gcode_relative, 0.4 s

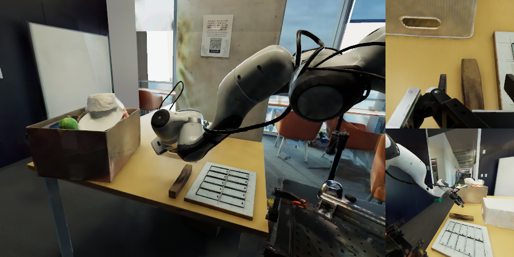R 797 -176 157, 19 -71 -68, -97 -25 -1, 75. Camera 352 525 559, 46 -83 -32, -86 -50 5

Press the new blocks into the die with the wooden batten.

G91 G1 X-1.3 Y-0.8 Z-1.1 A0.0 B0.0 C0.0 S75.6
